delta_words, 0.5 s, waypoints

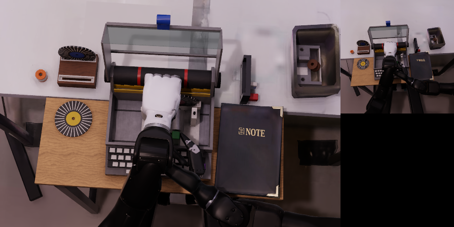R 13 1159 294, -5 25 97, -100 -9 -2, 18, tips -28 94 160, -33 136 174, -34 100 113, -51 109 108, -69 116 101. L 8 1156 387, 15 97 20, 8 -21 97, 10, tips -11 116 150, -9 157 145, 8 124 97, 22 122 94, 44 125 93. Camera 1267, 0 96 28, 100 0 0

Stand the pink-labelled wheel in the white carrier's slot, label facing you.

R right 1 tipaway 0 close 18t500500500i500500500m500500500 L left 1 up 14 away 1 tipaway 1 open 6t500501500i500500500
